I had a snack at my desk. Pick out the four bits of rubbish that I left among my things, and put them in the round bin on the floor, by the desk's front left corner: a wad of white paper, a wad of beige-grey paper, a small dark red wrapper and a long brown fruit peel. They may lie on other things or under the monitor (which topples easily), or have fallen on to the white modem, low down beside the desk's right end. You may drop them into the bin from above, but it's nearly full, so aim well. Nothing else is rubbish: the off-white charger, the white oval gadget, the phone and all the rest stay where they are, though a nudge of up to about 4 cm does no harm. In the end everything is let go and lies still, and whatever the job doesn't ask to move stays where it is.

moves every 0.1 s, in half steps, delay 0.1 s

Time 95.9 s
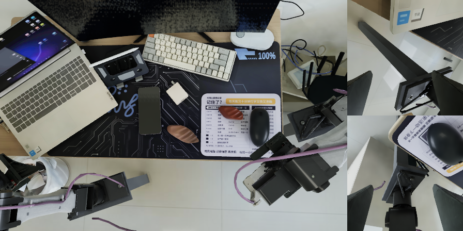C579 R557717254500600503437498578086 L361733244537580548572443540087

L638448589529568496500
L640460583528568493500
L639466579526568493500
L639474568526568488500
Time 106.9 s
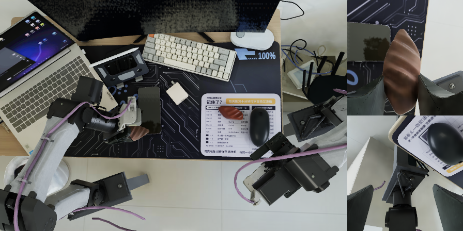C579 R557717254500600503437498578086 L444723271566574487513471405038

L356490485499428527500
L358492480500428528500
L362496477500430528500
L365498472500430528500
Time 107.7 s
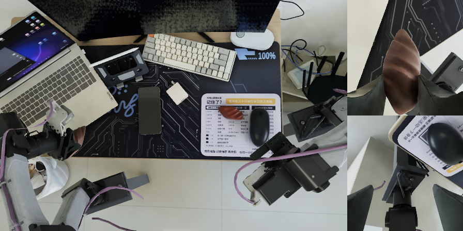C579 R557717254500600503437498578086 L399721266538586534585482450038

L373500451497428526500
L369502445495428526500
L369504439494426523500
L365512433493426519500
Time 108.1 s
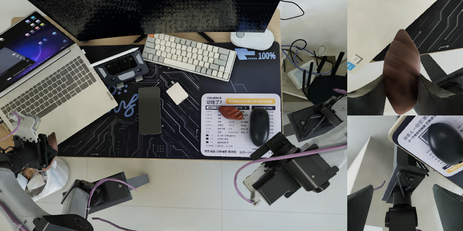C579 R557717254500600503437498578086 L378722259511589545599493489038

L362520428493424514500
L357534424492424510500
L356542423493424508500
L357556426495426502500
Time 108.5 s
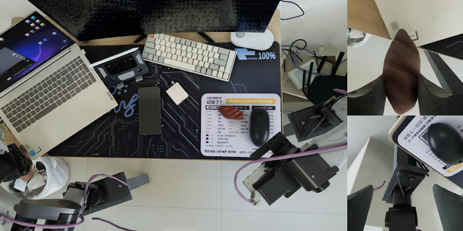C579 R557717254500600503437498578086 L353727250485589544595501530038

L359564431497426501500
L360572440500430500500
L357574448503432503500
L362584453506436502500
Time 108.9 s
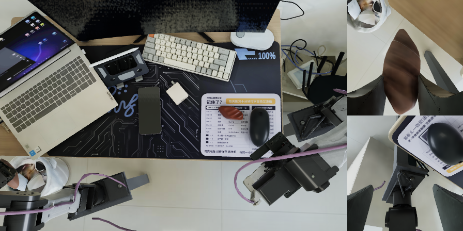C579 R557717254500600503437498578086 L330742241470589536578501562038

L367592457508436501500
L375602465508438501500
L377606470510440502500
L381612476509442503500
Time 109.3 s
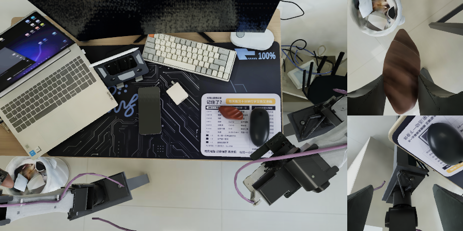C579 R557717254500600503437498578086 L310763237461587531557497582038

L382616478509442505500
L387622484508442507500
L388624486505442508500
L391624496504442512500
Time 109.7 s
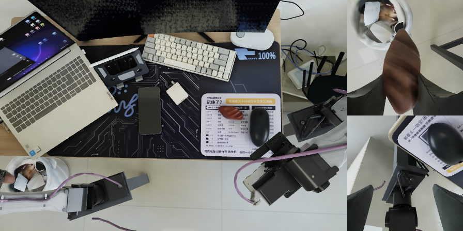C579 R557717254500600503437498578086 L293786236451584525534492594038

L389624500503442516500
L393624514501442520500
L393626518501440522500
L404620518500442523500
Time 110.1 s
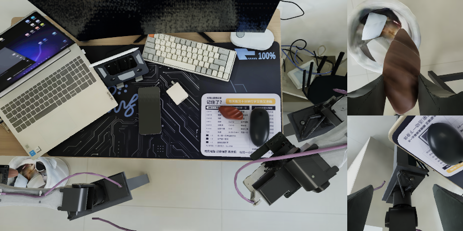C579 R557717254500600503437498578086 L277811240441579514511490599038

L412612513501446526500
L428588504500454523500
L441570498499462521500
L452544491498470516500
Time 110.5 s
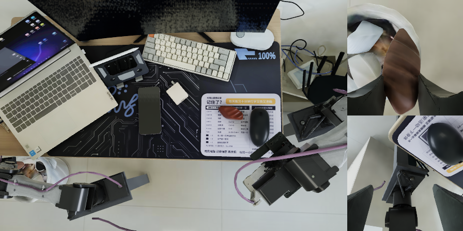C579 R557717254500600503437498578086 L268834245432574503491488599038

L461528490497478514500
L470514489496484511500
L474506488495488509500
L478496490493490506500
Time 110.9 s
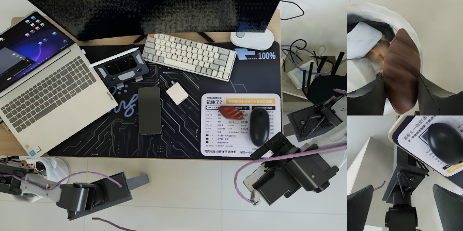C579 R557717254500600503437498578086 L265843245430571498484486598038

L478488490493492506500
L478484490493492506500
L478482490493492506500
L482484491493492506500
